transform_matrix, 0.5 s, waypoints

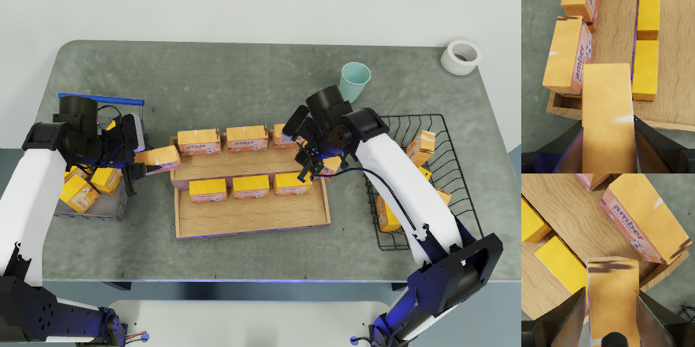R 376 -132 186, 32 14 -94, 80 -57 19, 35. L 346 211 197, 29 -54 -79, -95 -25 -18, 33. Camera -10 1 883, 43 -2 -90, 0 -100 3
right matrix: 0.507 0.800 0.321 0.376 0.811 -0.569 0.137 -0.132 0.293 0.191 -0.937 0.186; gripper: 0.035
left matrix: 0.098 -0.953 0.288 0.346 -0.804 -0.246 -0.541 0.211 0.586 -0.179 -0.790 0.197; gripper: 0.033

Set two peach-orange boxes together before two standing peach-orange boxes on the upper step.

right matrix: 0.218 0.939 0.266 0.373 0.933 -0.281 0.226 -0.063 0.287 0.199 -0.937 0.178; gripper: 0.020
left matrix: 0.020 -0.964 0.266 0.348 -0.819 -0.168 -0.549 0.199 0.574 -0.206 -0.793 0.195; gripper: 0.019
